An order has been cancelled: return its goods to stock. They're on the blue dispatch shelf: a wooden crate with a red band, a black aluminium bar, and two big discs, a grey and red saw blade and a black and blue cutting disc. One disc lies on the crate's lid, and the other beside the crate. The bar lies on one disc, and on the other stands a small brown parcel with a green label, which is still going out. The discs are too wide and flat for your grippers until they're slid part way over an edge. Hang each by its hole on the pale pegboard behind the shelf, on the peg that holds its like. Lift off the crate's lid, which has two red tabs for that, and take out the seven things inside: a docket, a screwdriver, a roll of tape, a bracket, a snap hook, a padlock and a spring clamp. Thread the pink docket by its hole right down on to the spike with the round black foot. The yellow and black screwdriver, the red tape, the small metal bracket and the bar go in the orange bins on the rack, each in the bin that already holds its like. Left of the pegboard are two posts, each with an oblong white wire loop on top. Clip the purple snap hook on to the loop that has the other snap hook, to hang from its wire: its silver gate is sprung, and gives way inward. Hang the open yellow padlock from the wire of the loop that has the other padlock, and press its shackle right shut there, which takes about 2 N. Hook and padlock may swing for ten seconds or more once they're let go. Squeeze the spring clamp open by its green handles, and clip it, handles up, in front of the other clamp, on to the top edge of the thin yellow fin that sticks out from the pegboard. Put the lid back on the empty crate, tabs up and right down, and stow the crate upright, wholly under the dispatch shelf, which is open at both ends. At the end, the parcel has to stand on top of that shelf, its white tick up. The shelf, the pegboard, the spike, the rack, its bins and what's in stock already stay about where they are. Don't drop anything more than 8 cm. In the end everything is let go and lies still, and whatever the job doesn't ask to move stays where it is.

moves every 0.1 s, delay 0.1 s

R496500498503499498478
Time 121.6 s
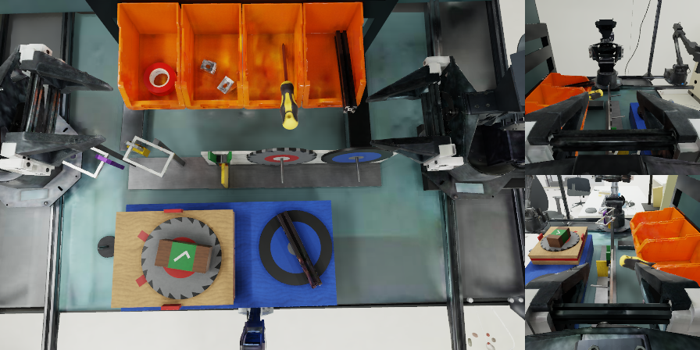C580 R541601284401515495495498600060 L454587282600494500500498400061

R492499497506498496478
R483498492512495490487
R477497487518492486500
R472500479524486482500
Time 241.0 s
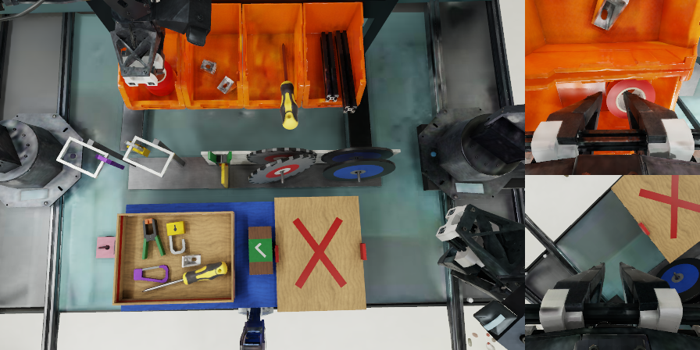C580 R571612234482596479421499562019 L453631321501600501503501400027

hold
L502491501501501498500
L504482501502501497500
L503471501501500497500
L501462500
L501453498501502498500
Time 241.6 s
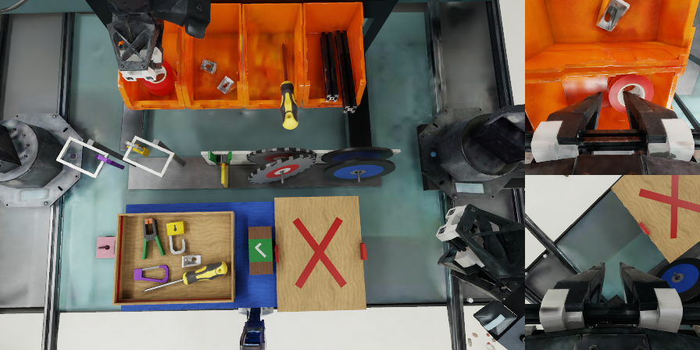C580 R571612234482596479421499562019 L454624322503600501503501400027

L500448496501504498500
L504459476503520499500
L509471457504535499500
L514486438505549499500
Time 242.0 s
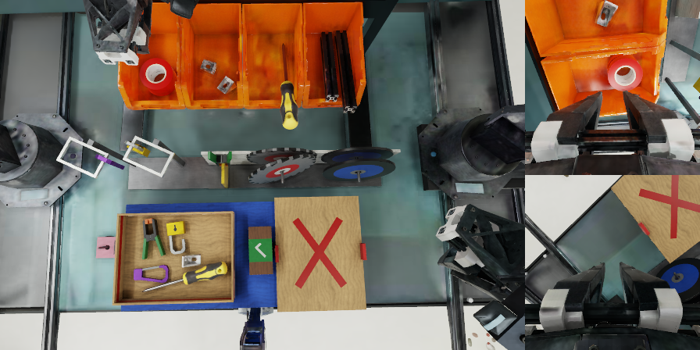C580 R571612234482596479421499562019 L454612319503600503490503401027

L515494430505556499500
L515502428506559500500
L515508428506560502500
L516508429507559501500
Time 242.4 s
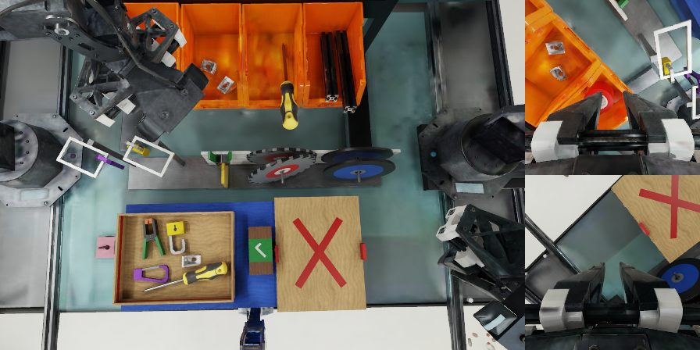C580 R571612234482596479421499562019 L461610295507600506429509431027

L517508429507559500500
L518510429508559500500
L518511428508559500500
L518514428508558500500
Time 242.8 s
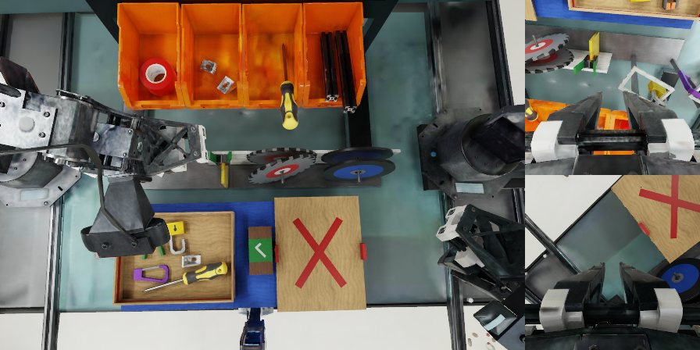C580 R571612234482596479421499562019 L468614268512599509401511508027

L518515429508558499500
L517517428509559499500
L517518428509558498500
L515521434509554498500
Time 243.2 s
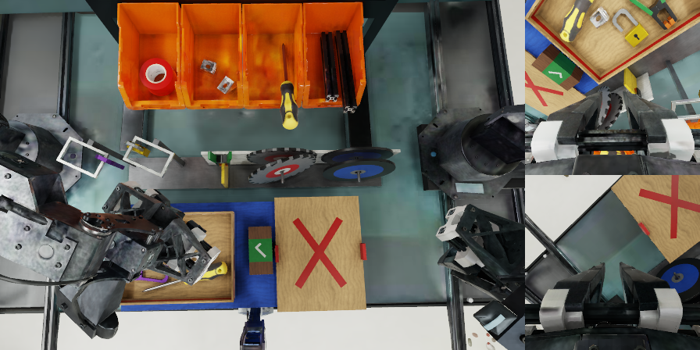C580 R571612234482596479421499562019 L475620245519598508433507574027

L513523440508549498500
L507524462505531499500
L502524481503515500500
L499517493501505500500
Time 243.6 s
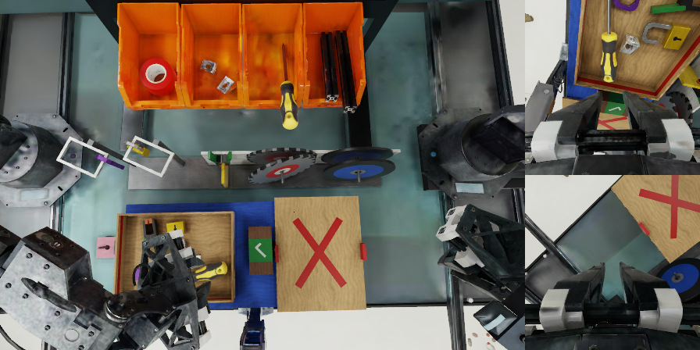C580 R571612234482596479421499562019 L479628229524597505471502596027

L497514499
L496509500
L496506501
L496503501
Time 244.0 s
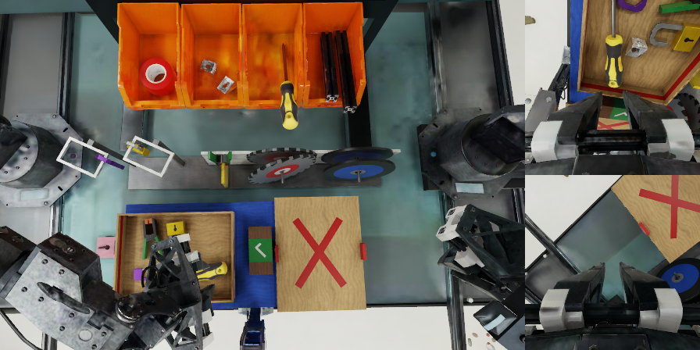C580 R571612234482596479421499562019 L480631229524597505472502596027

L496503501
L495503501
L496502501
L497501500
L498499499
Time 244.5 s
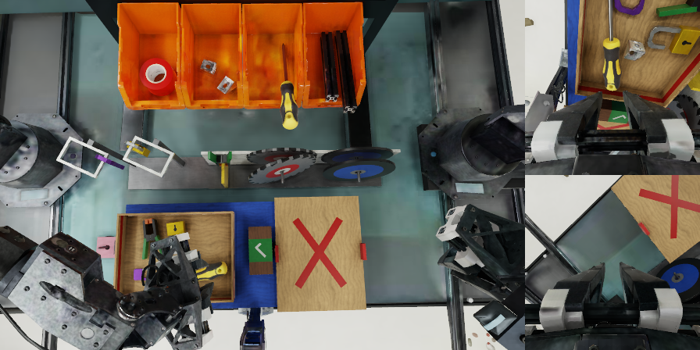C580 R571612234482596479421499562019 L479632230523597506472501596027

L499498499
hold
hold
hold
L500500500500500499512
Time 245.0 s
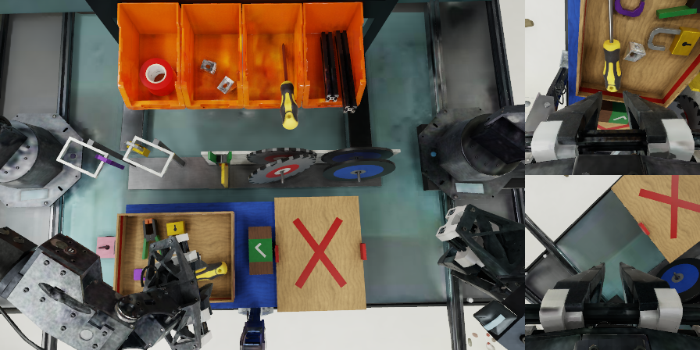C580 R571612234482596479421499562019 L479632229523597506472500596027

L501503500500500499512
L501509501500500500507
L501514502499499500500
L501521503
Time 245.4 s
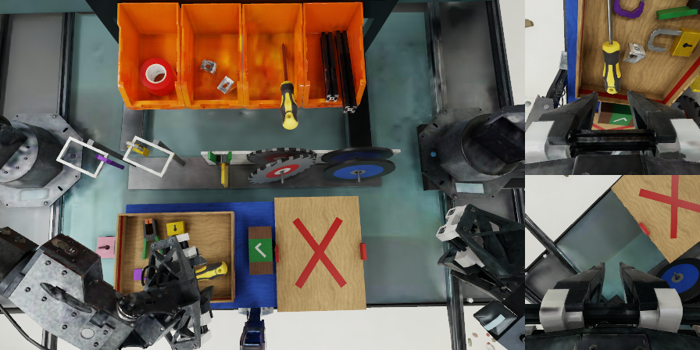C580 R571612234482596479421499562019 L479634229524597506473501596038

L501526503500497500500
L502525502
L502522503
L502517503
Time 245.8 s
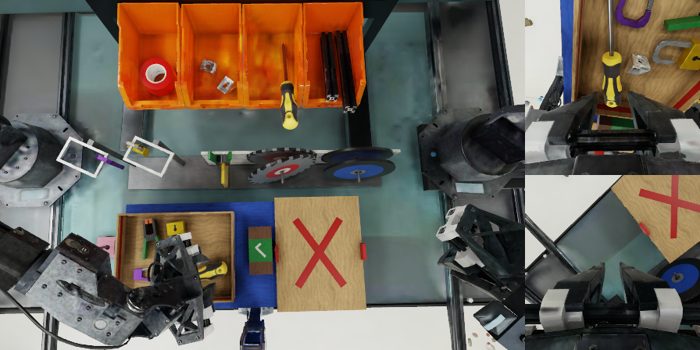C580 R571612234482596479421499562019 L479641229524597506472501596038

L501513502
L501509503
L501506502
L501505502
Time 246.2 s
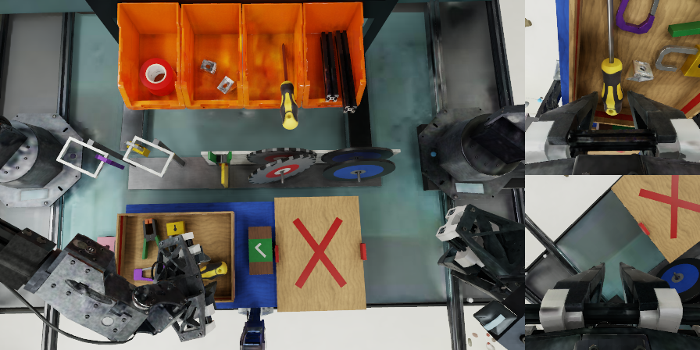C580 R571612234482596479421499562019 L479643229525597506472501596038

L501505502
L501505503
L501503502
L501502501
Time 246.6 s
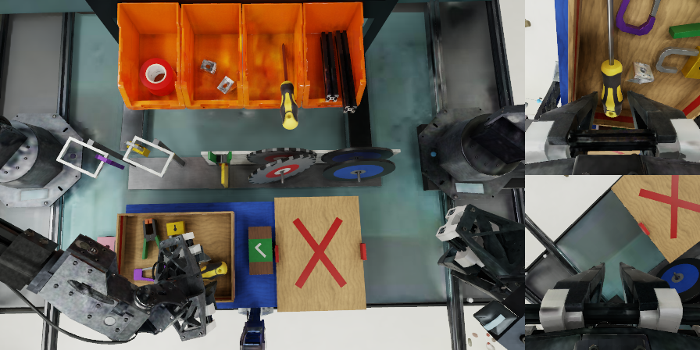C580 R571612234482596479421499562019 L479644229524597506472501596038

hold
hold
hold
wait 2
L500500500500500500462
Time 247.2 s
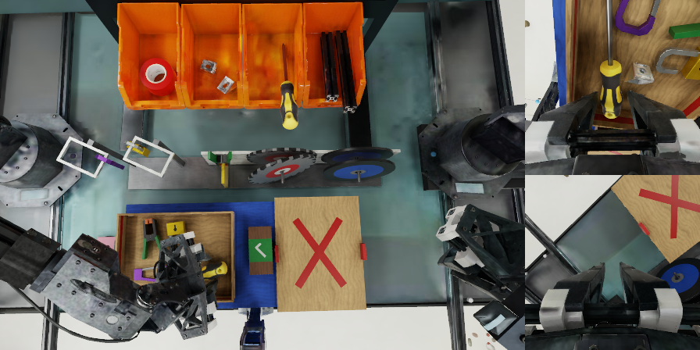C580 R571612234482596479421499562019 L479644230524597506471501596038

L500499500500500500462
L500500500500500500474
L500500500500500500474
L500500500500500500474
L502491498499501499490
L504481498499500498490
L504468497
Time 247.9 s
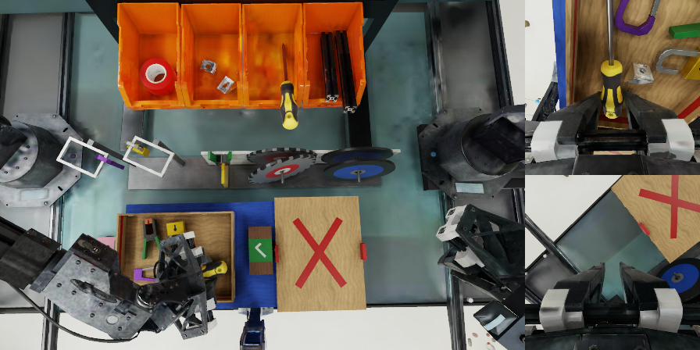C580 R571612234482596479421499562019 L479644230523597507471500596027

L503458498498501498490
L502438503498501497490
L502425509498501497490
L503424519498498497490
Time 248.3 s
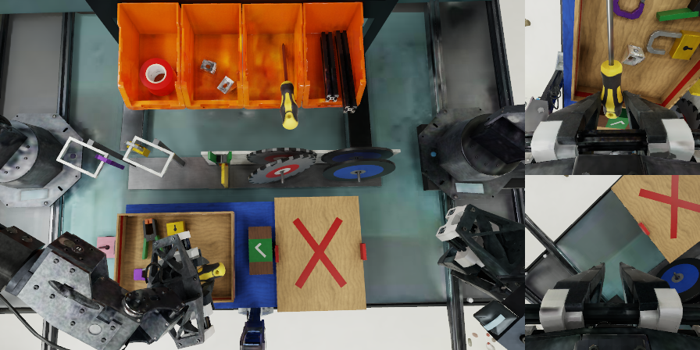C580 R571612234482596479421499562019 L479632231523597507471500596027

L505431528498495497490
L510450544498488498490
L515465556498483497490
L520480565499479498490
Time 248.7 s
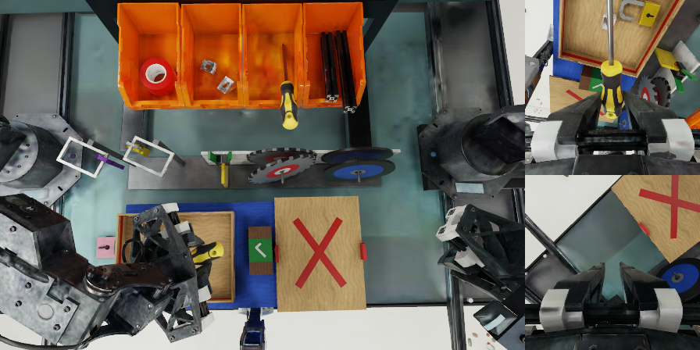C580 R571612234482596479421499562019 L482614245522597509459500591027

L521488569499477498490
L521490571500476498490
L521491571500476498490
L522493570500476499490
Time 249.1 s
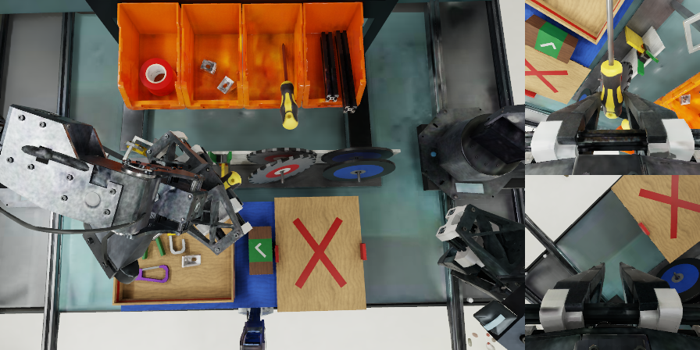C580 R571612234482596479421499562019 L488611271519597515434501575027

L522494571500475499490
L522494572500475499490
L522494572500476499490
L522494571500476499490
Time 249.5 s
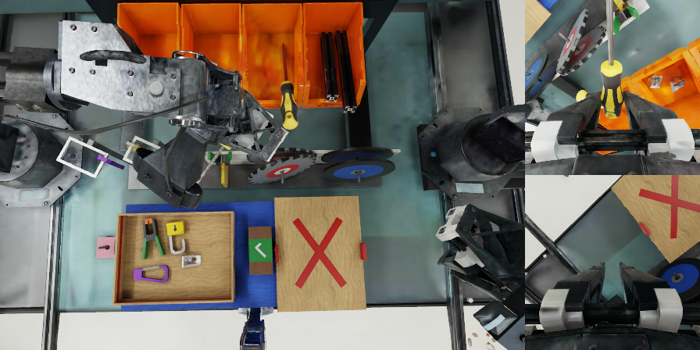C580 R571612234482596479421499562019 L495611296513597520414501551027

L521493571500475498490
L521493571500475498490
L521493571500476499490
L516501556501481499490
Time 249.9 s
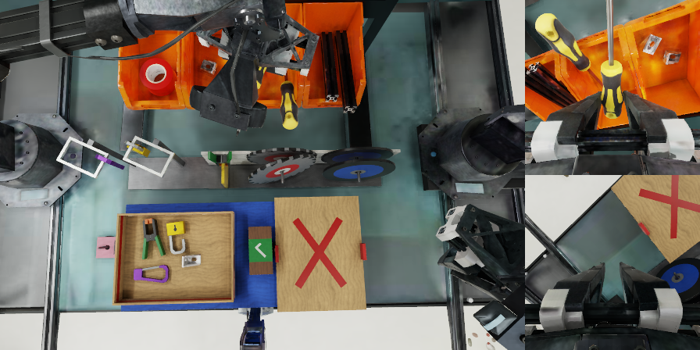C580 R571612234482596479421499562019 L502611321506597523403501522027

L511509541501486499490
L506518520501493498490
L503526505
L501528498
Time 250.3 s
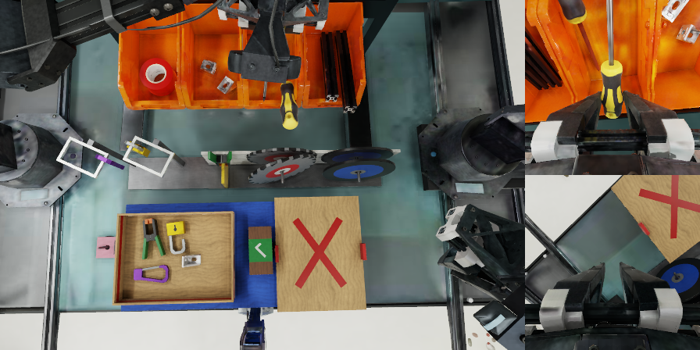C580 R571612234482596479421499562019 L504620333502597524400500509027

L500523497
L500510498500501498490
L500502498
L500494498
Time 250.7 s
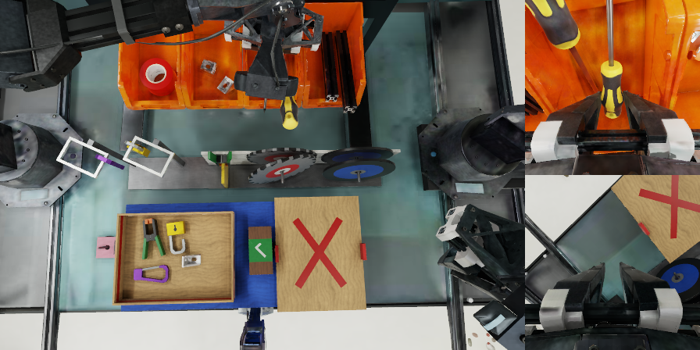C580 R571612234482596479421499562019 L504630332502597523400499510027

L499492498
L499492497
L499493497
L499492497
L499493497
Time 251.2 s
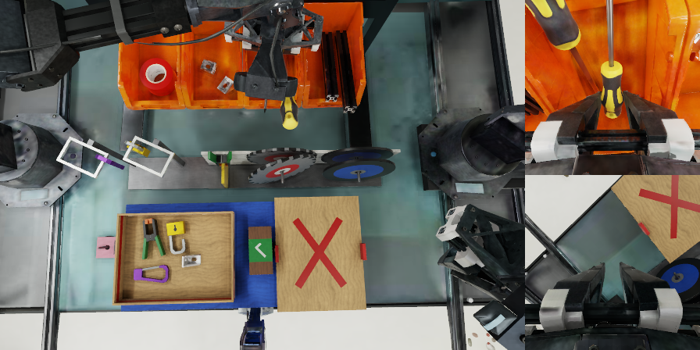C580 R571612234482596479421499562019 L504630332503597524400500510027

L499492498
L499493498
L499493499
L500495499
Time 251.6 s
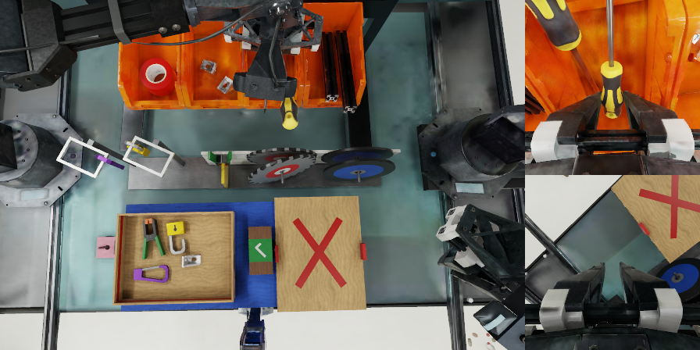C580 R571612234482596479421499562019 L504629332503597523401501510027

L500497500
L501498501
L502498501
hold
L501498501
L501498500
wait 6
L501499500500500500514
L501500500500500500506
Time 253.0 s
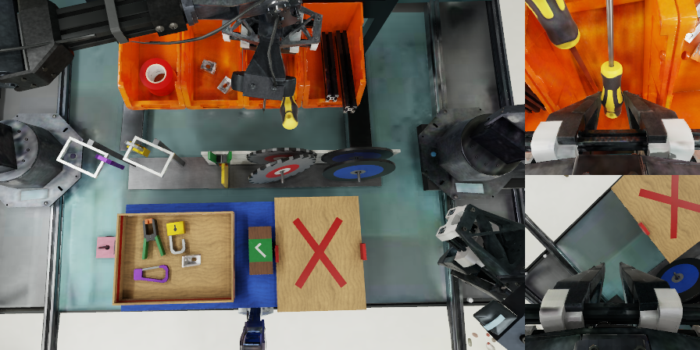C580 R571612234482596479421499562019 L504628332503597524400501510027

hold
L499502500
L499502501
hold
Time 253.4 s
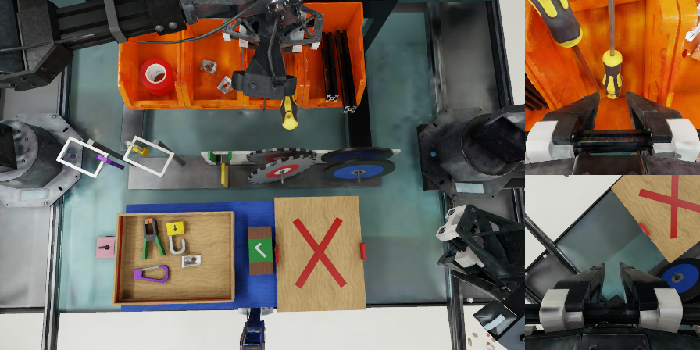C580 R571612234482596479421499562019 L504627332504597524401501510033

hold
L501496500
L502490501500500499500
L502480501500500500500
L502472501
L495471488500506502500
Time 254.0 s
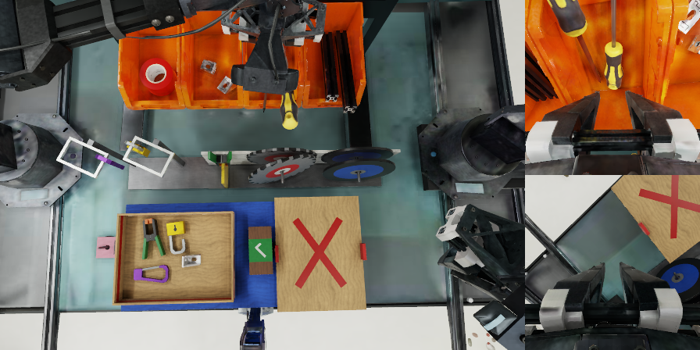C580 R571612234482596479421499562019 L505619332505597524400503510033

L489477475499511503500
L482489451498521503500
L476500432498528503500
L473509423498532502500
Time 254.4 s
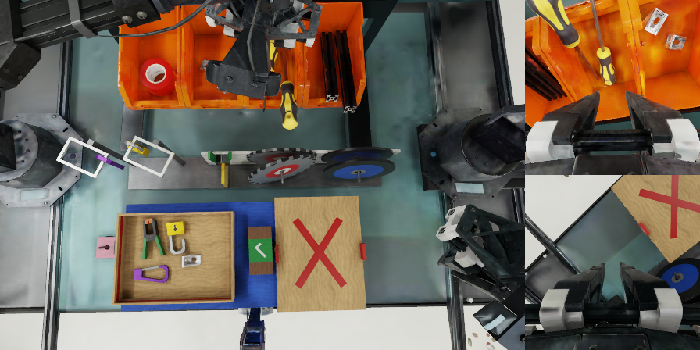C580 R571612234482596479421499562019 L499613320507597522404500530033

L472514420497533503500
L471516424497532504500
L470517426498531504500
L470517425498531504500
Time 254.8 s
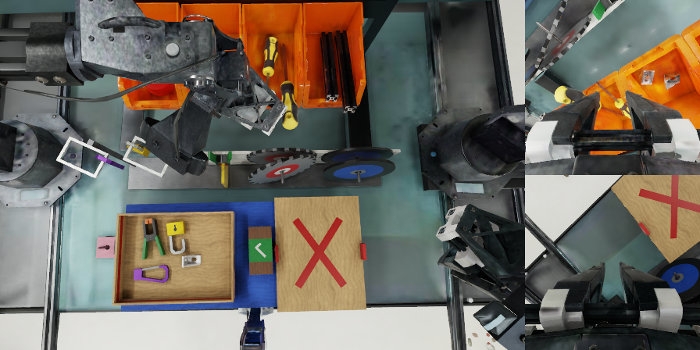C580 R571612234482596479421499562019 L490616293513598516424499565033

L469518425498531504500
L469519424498531504500
L469520425498530505500
L469519426498530505500
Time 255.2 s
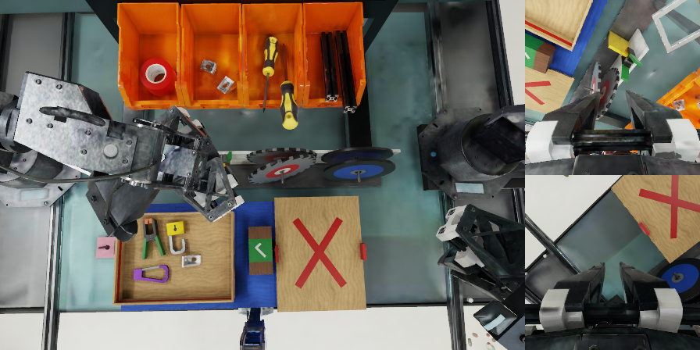C580 R571612234482596479421499562019 L481619266515598508453500588033

L468520426499531505500
L469522429499529505500
L470525432500527505500
L479529454500518504500
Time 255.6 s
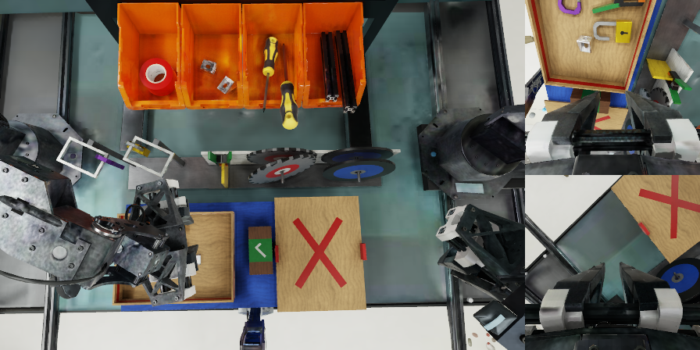C580 R571612234482596479421499562019 L472622241516599501488501599033

L487534474501511504500
L494532492502504504500
L497528499502501504500
L497523501502501504500
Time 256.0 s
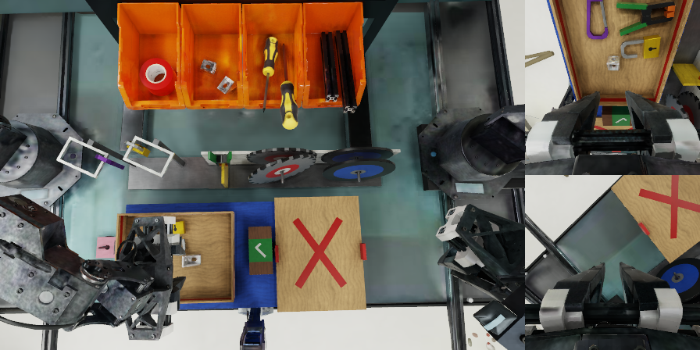C580 R571612234482596479421499562019 L470627234516599498496503600033

L497519501502501504500
L496518501502501504500
L497517501502500504500
L497516502503500504500
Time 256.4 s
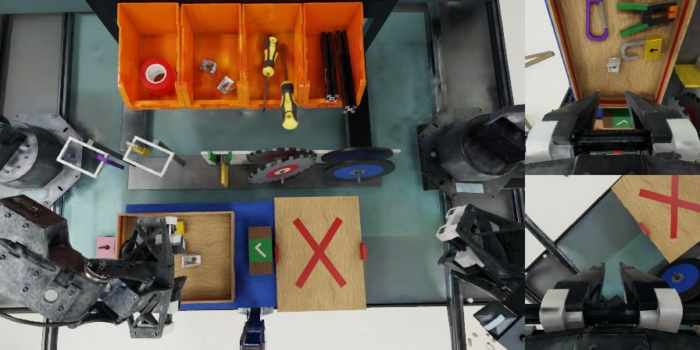C580 R571612234482596479421499562019 L470628234516599498497503600033

L497516501502500504500
L497512501502500503500
L498507501
L499504499
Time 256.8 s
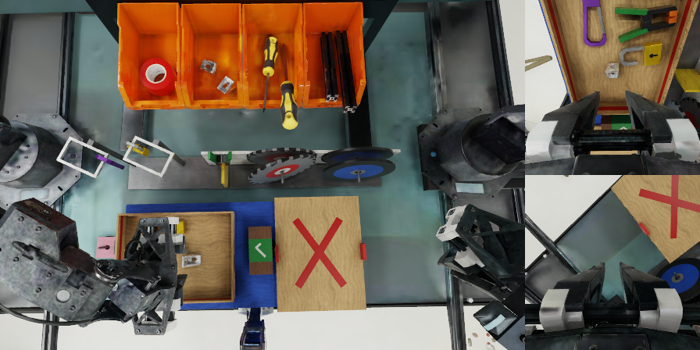C580 R571612234482596479421499562019 L469631234513599500497501600033

L499502500
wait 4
L500502499
L501504500
L501511501
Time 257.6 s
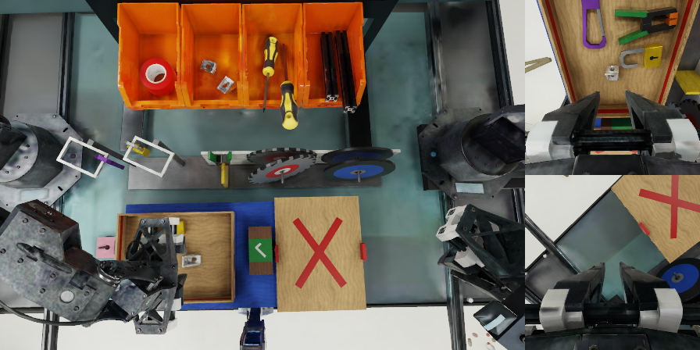C580 R571612234482596479421499562019 L469632234512599500497501600033

L501516502500501500500
L501521502
L502523503
L502521503
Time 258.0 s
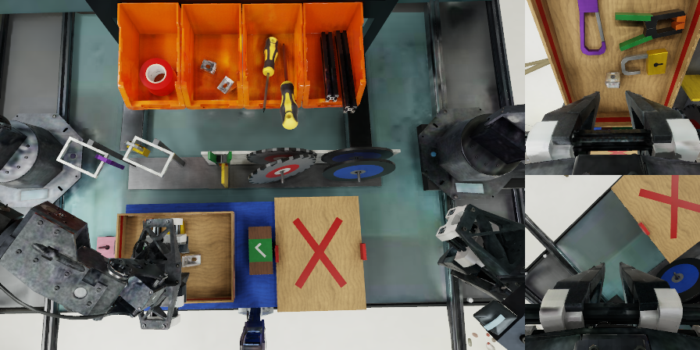C580 R571612234482596479421499562019 L469639234512599499498501600033

L502518502
L502513502
L501509503
L501504503
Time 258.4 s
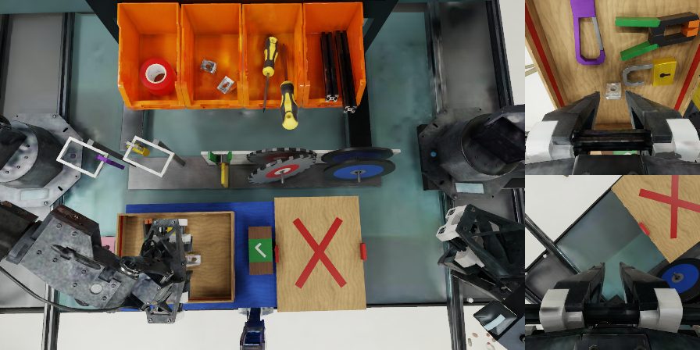C580 R571612234482596479421499562019 L469644234512599499499501600033

L501502503
L501500502
L501500502
L501500502
L502500503
L501500502
L501500502
L501500502
hold
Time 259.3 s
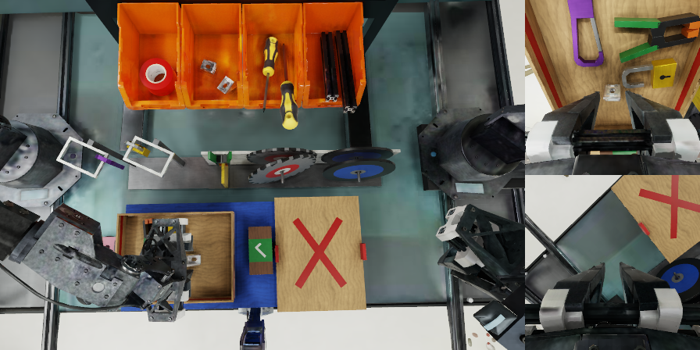C580 R571612234482596479421499562019 L469644234512599500498501600033

hold
hold
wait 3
L500500500500501500467
L500500499500501500467
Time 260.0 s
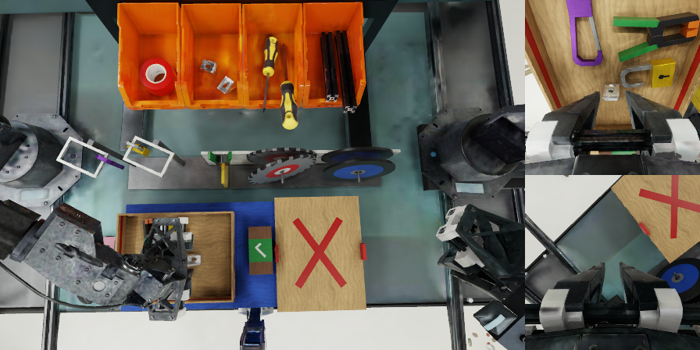C580 R571612234482596479421499562019 L469644235512599500498501600019

L499500499500500500481
L500500500500500500483
L500500500500501500483
L500500500500501500484
L501492498499500499490
L504483498499500498490
L504470498
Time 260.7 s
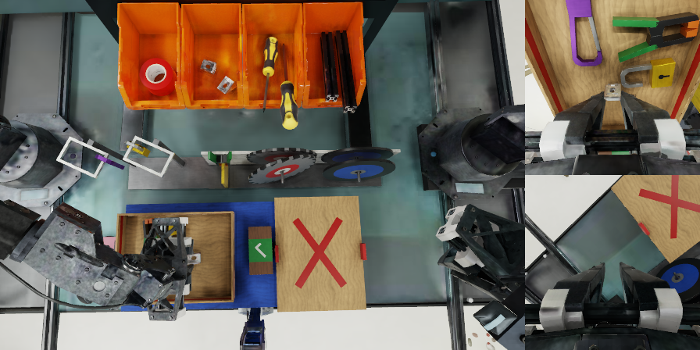C580 R571612234482596479421499562019 L469644235512599500498500600017

L504457497498500497490
L503439503498501497490
L503427508498501497490
L503426519498496497490
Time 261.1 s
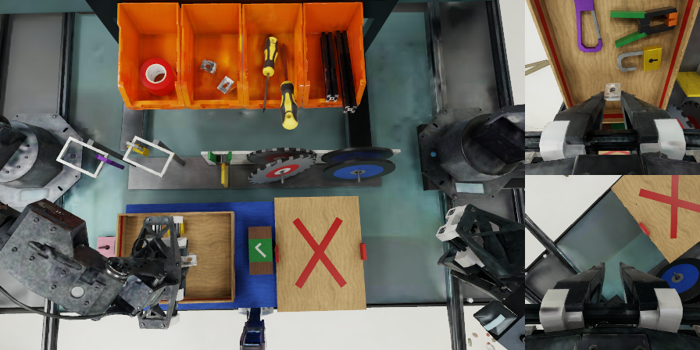C580 R571612234482596479421499562019 L469631236512599500499500600017

L503432528498492497490
L504452545498483498490
L505469558499475499490
L508482568499469499490
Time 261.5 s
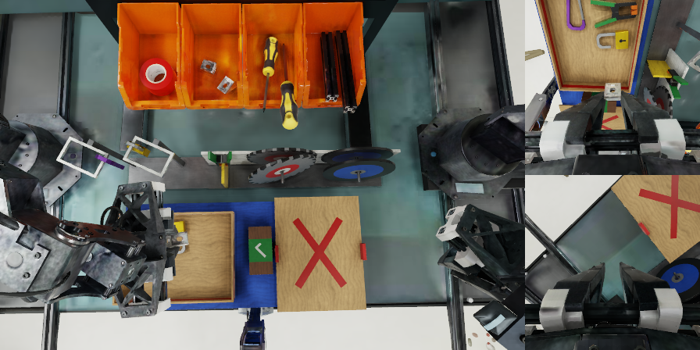C580 R571612234482596479421499562019 L470613250512599502481500598017

L508487572499466498490
L510491573499465498490
L510493573499465499490
L510493573500465499490
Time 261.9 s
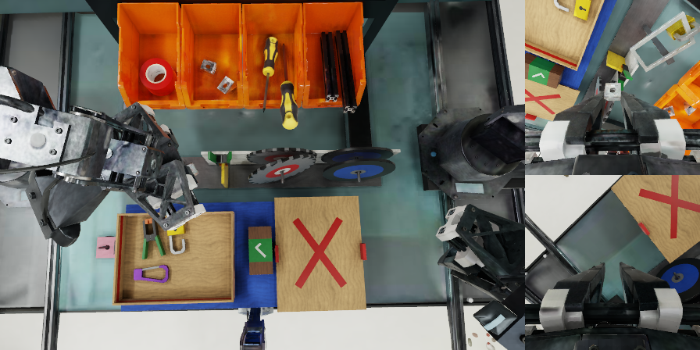C580 R571612234482596479421499562019 L472611273511599505446501584017

L510492574500465499490
L511493574500465499490
L511493574500465499490
L511493574501465499490
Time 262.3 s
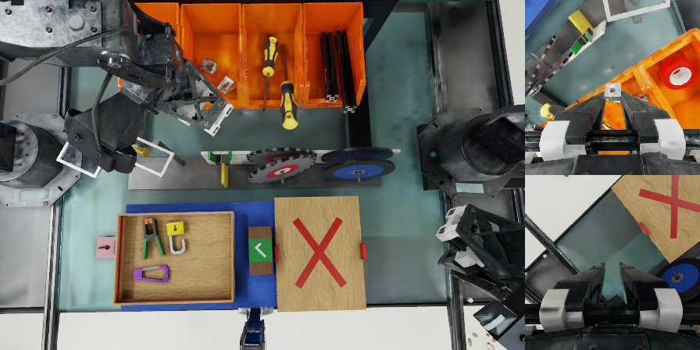C580 R571612234482596479421499562019 L475610302506599509412501548017

L511493574501465498490
L510495570501467498490
L509497567501469498490
L506510545501479499490
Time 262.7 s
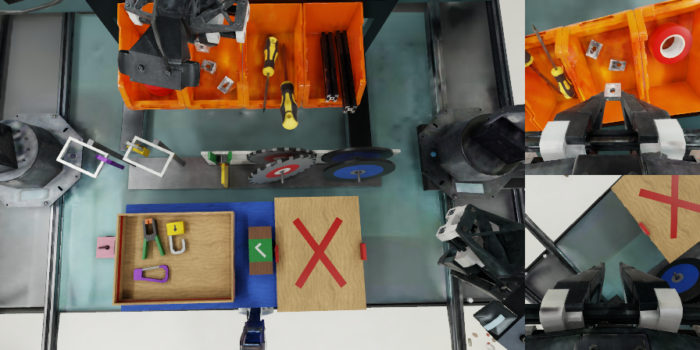C580 R571612234482596479421499562019 L477610327502599512400501508017

L503523524500488500490
L504531508500496499490
L502537501
L501534499
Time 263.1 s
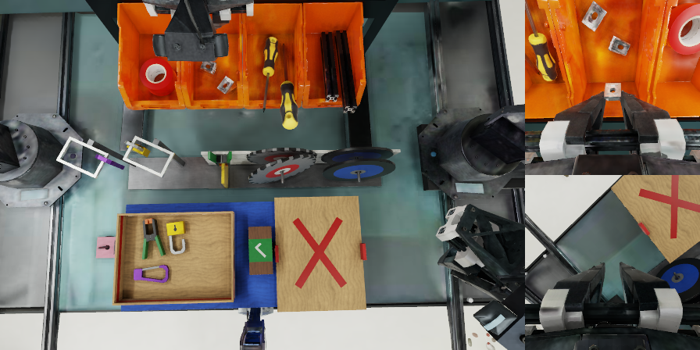C580 R571612234482596479421499562019 L477618333500599512400500498017

L501530499
L501521500
L501514500
L501506500
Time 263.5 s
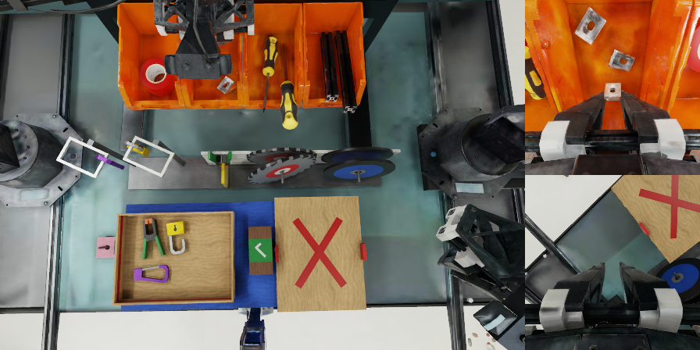C580 R571612234482596479421499562019 L478629333500599512400501498017

hold
hold
hold
hold
L500499499500500500514
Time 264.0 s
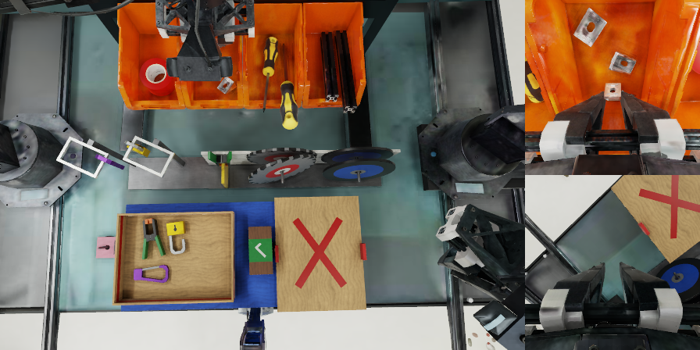C580 R571612234482596479421499562019 L478630333501599512400501498017

L500499499500500500508
L500499499500500500505
hold
hold
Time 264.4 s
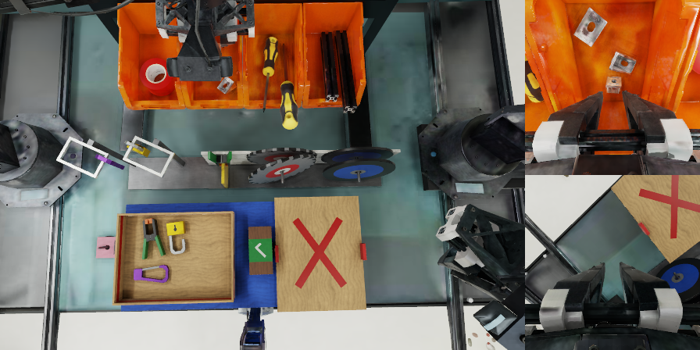C580 R571612234482596479421499562019 L478630333501599512400501497025

hold
L502490501501500498500
L503481501502500497500
L503468501502501497500
L503456501501501497500
L502447497501500497500
